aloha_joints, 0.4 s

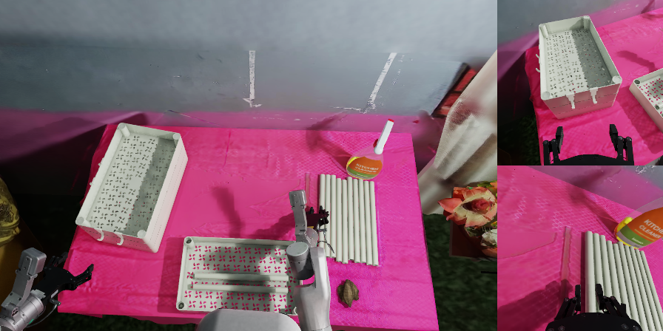R joints -2 -7 -16 -105 -23 58 -13, 493 -188 47, 78 -27 -56, 0 -90 43, 23. L joints 81 34 -85 -126 -56 30 -49, 251 449 226, 76 -25 -59, -33 -94 -3, 70. Camera 62 1 1177, 46 3 -89, 5 -100 0
[1.410, 0.585, -1.481, -2.191, -0.977, 0.525, -0.852, 1.00, -0.033, -0.115, -0.277, -1.833, -0.407, 1.005, -0.220, 0.33]

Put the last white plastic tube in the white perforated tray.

[1.410, 0.585, -1.481, -2.191, -0.977, 0.525, -0.852, 1.00, -0.010, -0.080, -0.294, -1.804, -0.290, 0.997, -0.330, 0.33]
